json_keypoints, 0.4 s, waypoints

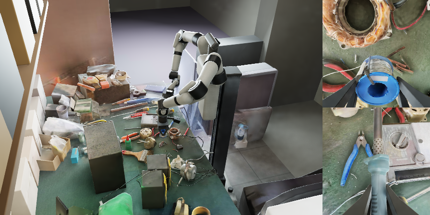R 249 -101 85, 25 66 -71, 96 -25 11, 17. L 306 155 71, -2 0 -100, 2 100 0, 48. Camera 461 1584 1244, -8 -82 -56, -99 10 0
{"right": {"points": [218.6, -180.0, 169.6, 231.0, -96.1, 82.8, 266.3, -105.1, 86.8]}, "left": {"points": [307.7, 154.2, 191.0, 306.6, 188.6, 71.2, 305.0, 120.9, 70.9]}}

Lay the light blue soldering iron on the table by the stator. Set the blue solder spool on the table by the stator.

{"right": {"points": [174.8, -167.6, 148.2, 185.9, -83.2, 63.0, 205.6, -85.1, 66.0]}, "left": {"points": [310.3, 148.9, 191.4, 310.4, 160.8, 71.4, 308.4, 136.5, 71.4]}}
